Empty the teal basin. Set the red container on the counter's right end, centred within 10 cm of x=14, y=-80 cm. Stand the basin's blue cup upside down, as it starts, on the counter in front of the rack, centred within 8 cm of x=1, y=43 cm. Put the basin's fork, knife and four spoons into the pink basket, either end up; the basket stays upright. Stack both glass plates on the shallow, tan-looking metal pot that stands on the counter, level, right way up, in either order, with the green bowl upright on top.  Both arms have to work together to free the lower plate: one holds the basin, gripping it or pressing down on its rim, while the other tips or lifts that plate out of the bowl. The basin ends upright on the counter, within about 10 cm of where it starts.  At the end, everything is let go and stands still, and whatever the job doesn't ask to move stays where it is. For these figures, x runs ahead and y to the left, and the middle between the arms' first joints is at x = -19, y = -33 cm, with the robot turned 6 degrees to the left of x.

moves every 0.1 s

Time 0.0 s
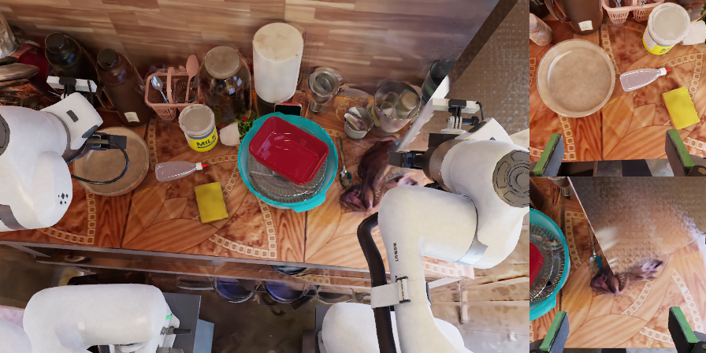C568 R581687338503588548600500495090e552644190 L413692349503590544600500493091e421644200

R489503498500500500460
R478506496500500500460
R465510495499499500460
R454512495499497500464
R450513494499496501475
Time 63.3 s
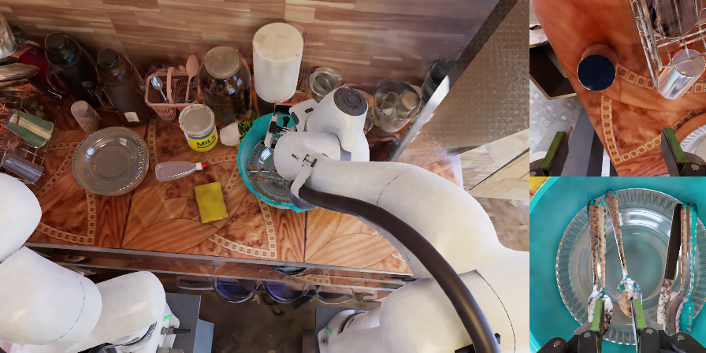C568 R521743358477597505522500597029e562618258 L316733340500600500538500593084e404621274

hold
hold
hold
hold
hold
R496509503500498500490 L506498504502504500460
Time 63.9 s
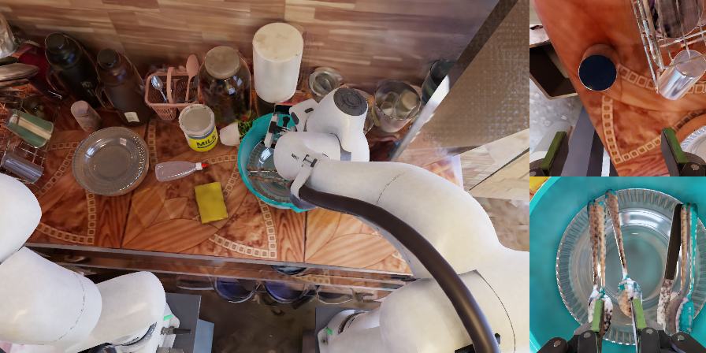C568 R521743358477597505522500598028e561618258 L316733339500600500537500593083e404621273

R492518506500496500490 L511495507504507500460
R487531511500492500494 L518491511508512501460
R483542517500490500500 L524489513511517501464
R484540520501491500500 L522491511510515501474
R484541521501493499500 L526491512513517501483
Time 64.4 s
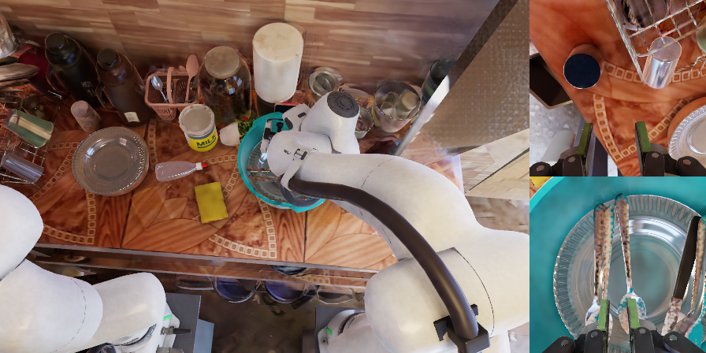C568 R517751359476597501513502599020e557619265 L320729343499600506549495587038e407620268

R485540521502494499500 L529490515515519502493
R486539518502495499500 L533489518517522502500
R488538516502497499500 L536487520518523501500
R492534511 L536487520518524501500
R495530507 L534486520519524501500
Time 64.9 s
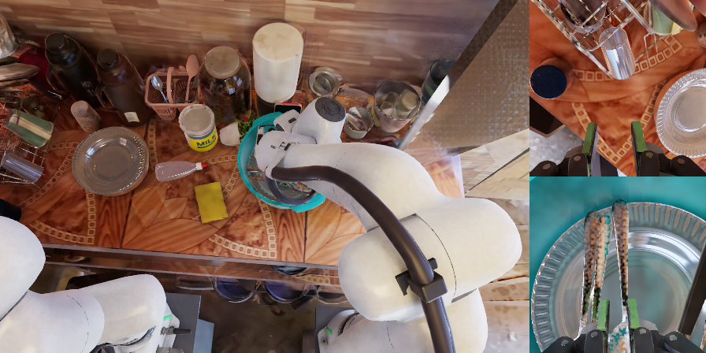C568 R513761361476597500509502600020e551622274 L329725349500598519568486571035e410619259

R497521506 L532487519519524502500
R497514507 L531488518519523502500
R498510507 L530488516518523502500
R498510506 L530488516518523502500
R498510506 L529487516518523502500
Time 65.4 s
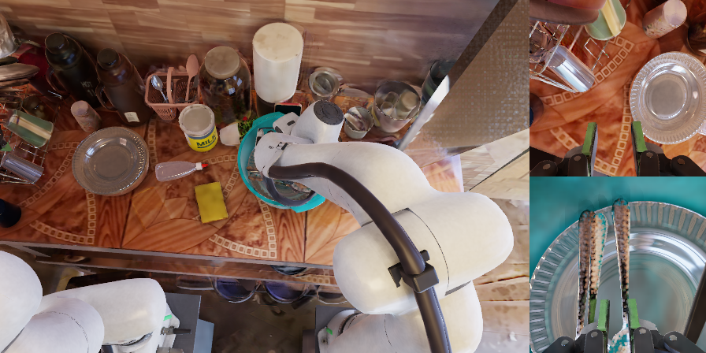C568 R513764360476597500509502600020e550623276 L340720356507593536586476544035e411619249

R498510506 L528487517519523502500
R499509505 L527487517519523502500
R500506505 L527487517519522502500
R500502504 L527487517518522502500
R501499503 L527487517518522502500
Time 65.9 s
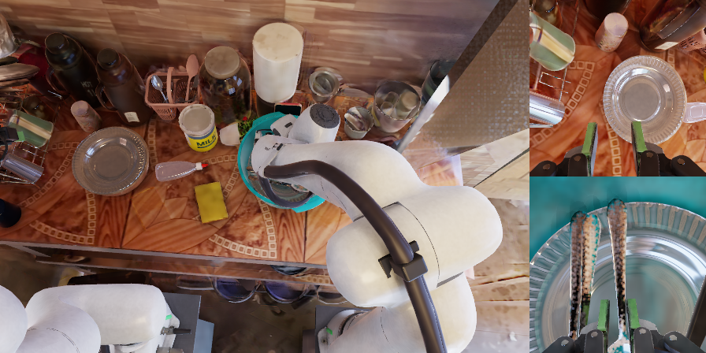C568 R512767362477597502509500600020e548624279 L351714362519584550596473509035e407621241

R501497502 L527486517518522502500
R501497501 L527486517518522502500
R501498499 L527486516518522501500
R500498498 L528485516517522501500
R500498498 L528484516517522501500
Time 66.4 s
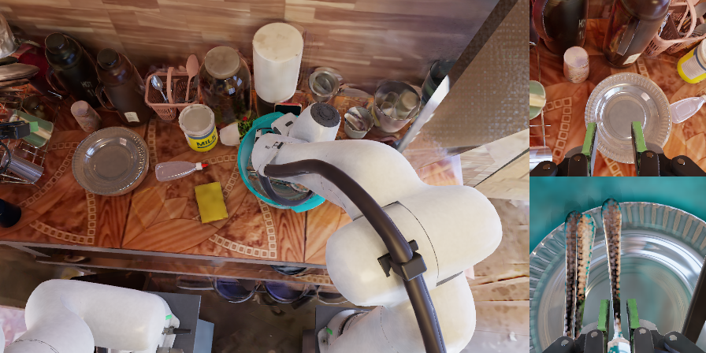C568 R513767363477597502509500600020e548624279 L361709369532575558595478476035e401624236

R500498498 L528483517517522501500
R500498498 L528481518518522501500
R500498498 L527480519517522501500
R500498498 L526479520517522500500
R500498498 L523480519516520500500
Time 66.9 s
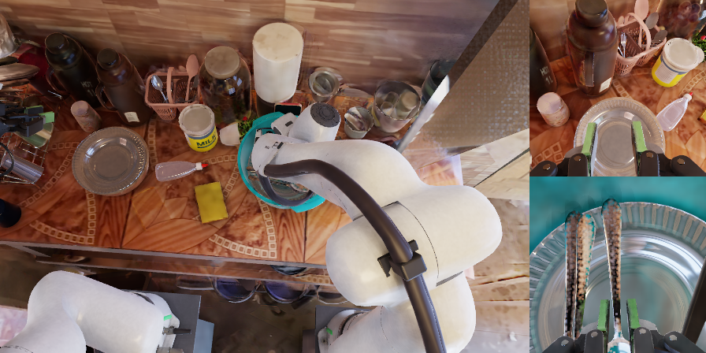C568 R513767363477597502509500600020e548624279 L373704374548565559583487447035e393627234

R500498498 L517483517513515500500
R500498498 L514485515511512500500
R500499498 L511487513510510500500
R500499497 L509488511509509500500
R500500497 L507489510508507500500
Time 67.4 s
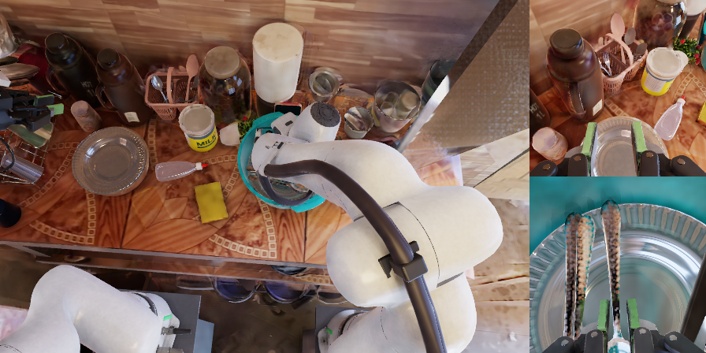C568 R512767363476597502509500600020e548624279 L379701378556560556574494433035e387629235

R500500497 L505490510507506500500
R500500498 L504490510506505500500
R500500498 L504491510506505499500
L504491510506504499500
L502492509505503499500
